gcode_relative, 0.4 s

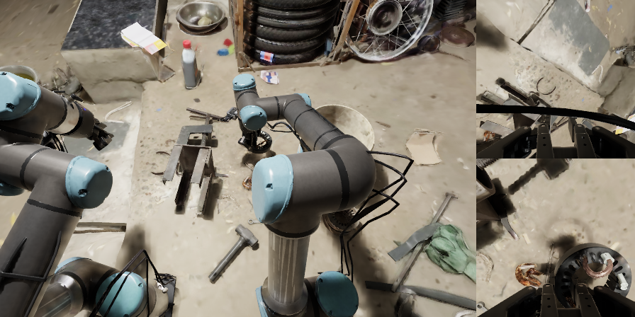R 558 -85 125, -11 -14 -98, 81 -59 0, 25. L 377 342 437, 49 -1 -87, 70 60 39, 30. Camera -88 -15 989, 56 -1 -83, -1 -100 1

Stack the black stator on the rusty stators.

T1 G91 G1 X-101.5 Y-31.1 Z46.3 A-0.1 B0.2 C-7.4 S0.5
T2 G91 G1 X0.0 Y0.0 Z0.0 A0.0 B0.0 C0.0 S29.5
